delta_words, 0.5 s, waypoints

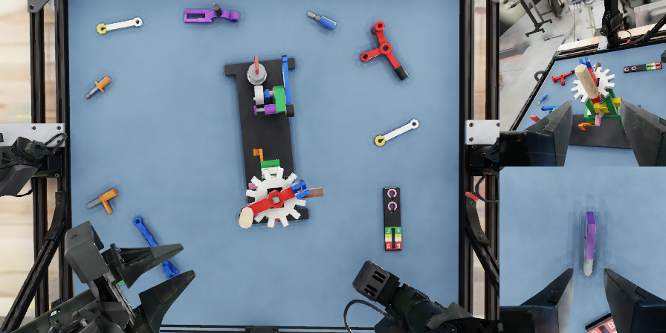R 264 660 -260, -3 100 -5, -85 0 52, 24. L -98 380 -127, 81 41 41, 26 38 -89, 38. Camera 697, -3 100 -2, 100 3 0

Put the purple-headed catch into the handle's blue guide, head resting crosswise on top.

R down 10 tipaway 0 close 1 L right 0 tipaway 0 open 1
